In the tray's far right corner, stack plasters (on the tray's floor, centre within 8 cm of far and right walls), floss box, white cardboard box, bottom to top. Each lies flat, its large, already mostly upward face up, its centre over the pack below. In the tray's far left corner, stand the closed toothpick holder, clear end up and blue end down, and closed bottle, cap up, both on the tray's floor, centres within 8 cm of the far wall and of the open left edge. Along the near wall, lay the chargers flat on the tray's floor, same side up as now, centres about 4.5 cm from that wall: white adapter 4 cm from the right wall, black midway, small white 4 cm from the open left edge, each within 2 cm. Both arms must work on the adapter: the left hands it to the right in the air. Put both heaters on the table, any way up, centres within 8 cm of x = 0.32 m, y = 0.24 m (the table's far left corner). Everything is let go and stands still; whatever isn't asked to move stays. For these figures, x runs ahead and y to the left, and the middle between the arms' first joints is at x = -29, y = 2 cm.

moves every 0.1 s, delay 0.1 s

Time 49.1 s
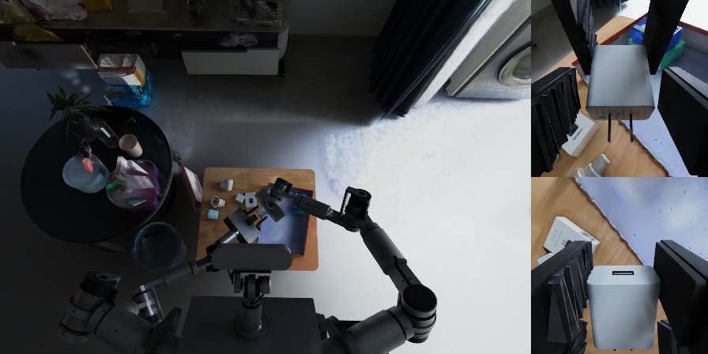C570 R510842342495598518563517424038e576744306 L502840335559553561563517424051e400784250

R501494501 L491493494499498500500
R500495500 L491492497498497500500
R500496500 L493492498498497500500
R500496500 L494493499498497500500
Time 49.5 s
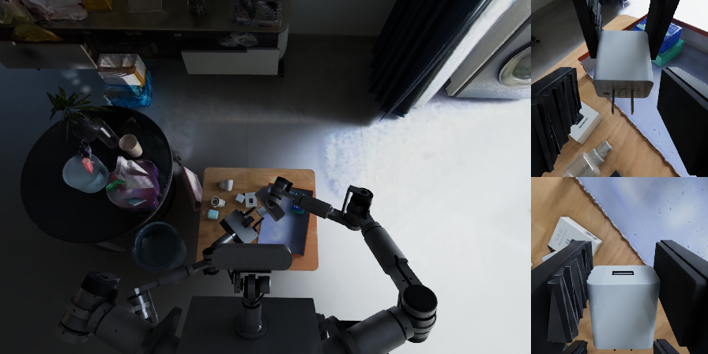C570 R509840342495598518562518424038e577743307 L498837333557554562565516426050e396784248

R501497500 L495493499498497500500
R501498500 L494494499
R500498500 L495495499499498500500
R500497500 L495496499
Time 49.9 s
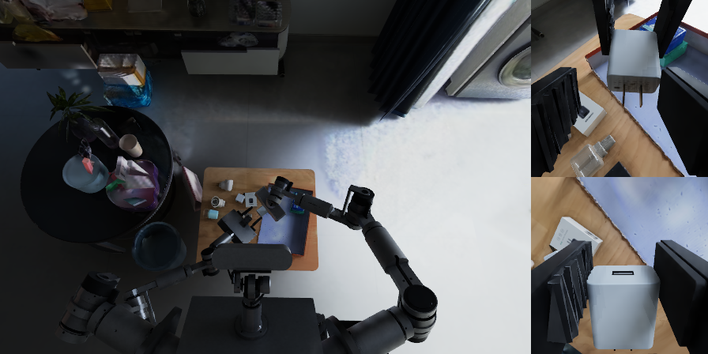C570 R510839342495598518562518424038e578742307 L495834333554556563568515428050e395784247

R500498500 L498497499499499500500
R500493500 L493491504497495500511
R500487499 L487484510495491500511
R500491500 L493488506497495500500
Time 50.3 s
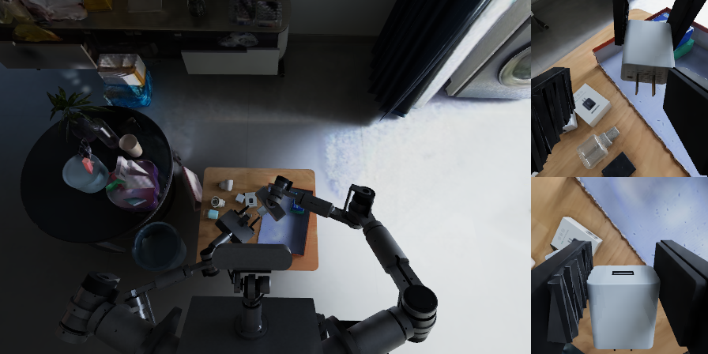C570 R510836342495598518562517424038e579742308 L492832334550559564572513432059e394784247

R500497501 L500495502
hold
hold
hold
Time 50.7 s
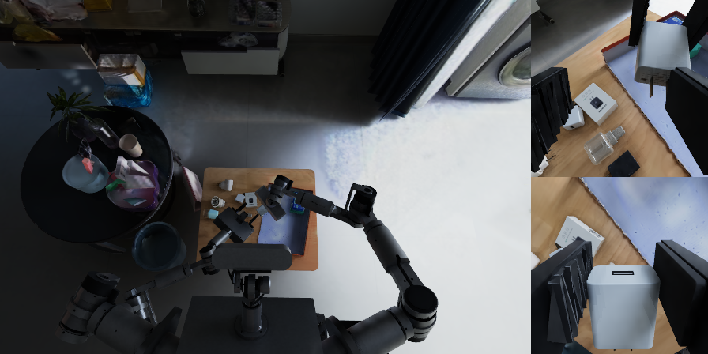C570 R509835342495598518562518424038e579741308 L491829335548560564574511434061e395784248

R502503498500498500490e503501500
R506510494500492499490e506502500
R513520488499485497490e508503500
R519529482498480496490e511504500
R526534478497476495490e514505500
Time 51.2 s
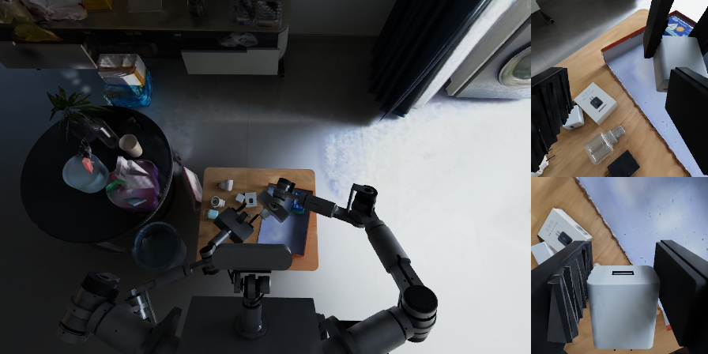C570 R513840339495598517574515435038e582742309 L491829335548560564574511434061e395784248

R532538475496473494490e515506500
R536539472496472495490e516505500
R539538470496472495490e517504500
R541535471495474495490e516504500
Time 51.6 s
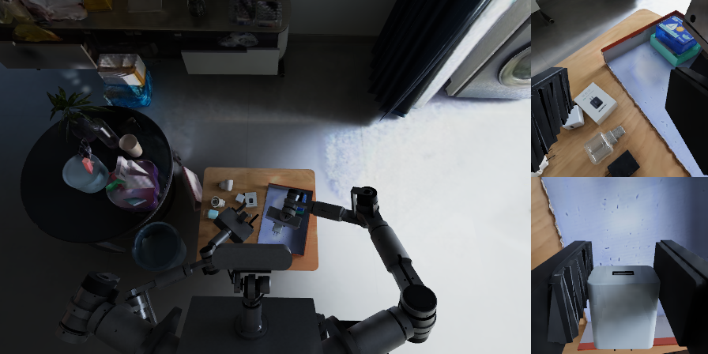C570 R526856327496599509595507470038e589744308 L491829335548560564574511434061e395784248

R539530473495477496490e515504499
R535524477496481497490e513503500
R528518482497485498490e510502500
R517511490498492499490e505501500
